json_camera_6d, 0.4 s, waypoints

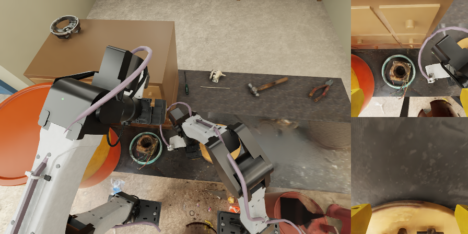R 83 130 773, 21 43 88, -14 -87 46, 81. L -97 -22 478, 9 -3 100, 99 9 -9, 94. Camera 795, -6 -45 -89
{"right": {"position": [0.083, 0.130, 0.773], "rotation": [-0.968, 0.222, 0.121, -0.142, -0.874, 0.464], "gripper": 0.081}, "left": {"position": [-0.097, -0.022, 0.478], "rotation": [0.086, -0.996, -0.034, 0.992, 0.089, -0.091], "gripper": 0.094}}

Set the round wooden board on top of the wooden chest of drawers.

{"right": {"position": [0.094, 0.139, 0.788], "rotation": [-0.967, 0.221, 0.126, -0.137, -0.870, 0.474], "gripper": 0.080}, "left": {"position": [-0.097, -0.022, 0.478], "rotation": [0.086, -0.996, -0.034, 0.992, 0.089, -0.091], "gripper": 0.094}}
